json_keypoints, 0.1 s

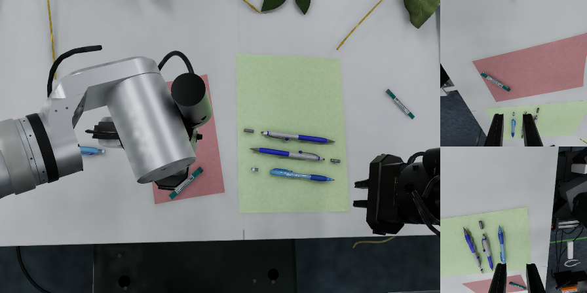R 173 -180 110, 2 20 -98, -99 12 1, 22. L 239 123 118, -3 -23 -97, 99 -12 0, 21. Camera 142 201 860, 14 -19 -97, -1 -98 19
{"right": {"points": [171.3, -203.0, 227.6, 194.1, -182.0, 109.8, 152.7, -177.1, 110.0]}, "left": {"points": [242.5, 150.7, 234.9, 259.3, 120.7, 118.2, 218.5, 125.4, 118.3]}}

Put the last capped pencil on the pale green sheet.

{"right": {"points": [164.3, -213.1, 227.0, 188.6, -189.1, 110.0, 146.4, -184.1, 110.0]}, "left": {"points": [244.3, 164.8, 236.1, 262.0, 135.8, 119.1, 219.9, 140.3, 119.2]}}
